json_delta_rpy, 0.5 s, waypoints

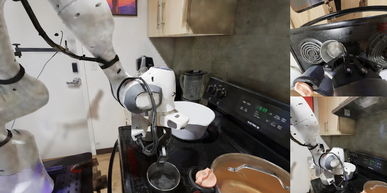R 444 -91 67, -1 -7 -100, 27 96 -8, 3. Camera 230 -491 492, 33 88 -34, 93 -36 0

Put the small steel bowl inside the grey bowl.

{"arm": {"position": {"x": 24.1, "y": 132.2, "z": 83.8}, "rotation": {"roll": -2.4, "pitch": 0.9, "yaw": 1.0}, "grip": 0.00}}
